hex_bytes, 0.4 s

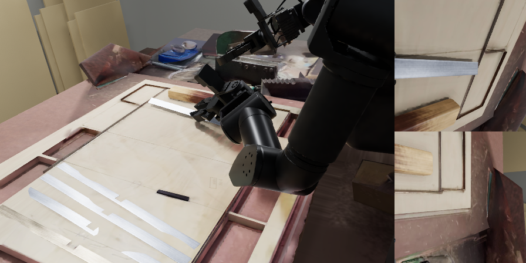R 89 429 1287, -74 57 36, 44 0 90, 76. L 0 540 1107, -52 51 69, 49 -48 73, 23. Camera 589, 0 48 88, 100 0 0

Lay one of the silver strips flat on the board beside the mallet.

8008008008008008004438037F78018108127F49A6
